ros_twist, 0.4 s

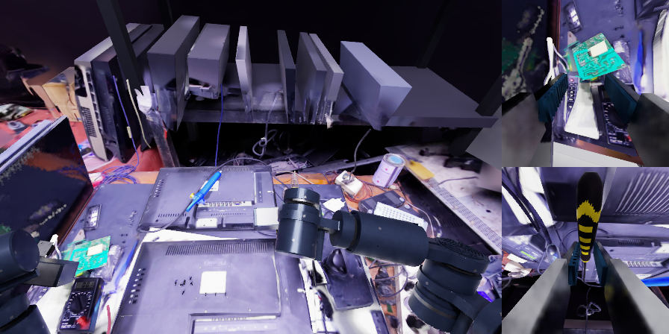R 546 -79 110, 41 3 -91, -5 100 0, 16. L 423 497 135, 47 25 -85, -1 -96 -29, 43. Base. Camera 151 -1 719, 73 1 -68, 0 -100 -1

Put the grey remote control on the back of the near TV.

right_twist: {linear: {x: 0.000, y: 0.000, z: 0.000}, angular: {x: 0.00, y: 0.00, z: 0.00}}
right_gripper: {position: 0.002}
left_twist: {linear: {x: -0.163, y: 0.076, z: -0.010}, angular: {x: 0.05, y: 0.08, z: 0.21}}
left_gripper: {position: 0.043}
cmd_vel: {linear: {x: 0.000, y: 0.000}, angular: {z: 0.000}}
